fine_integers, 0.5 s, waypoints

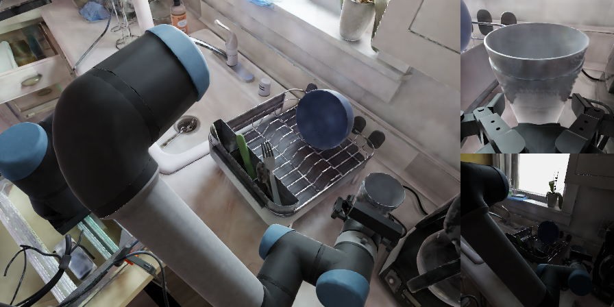R 455 -653 66, 91 5 -40, 5 -100 0, 85. Camera 5 -588 683, 47 39 -79, 64 -77 0
45479,-65326,6559,-26063,-646,-16970,8482

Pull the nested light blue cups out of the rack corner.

46229,-65178,6245,-26067,-658,-16962,4421
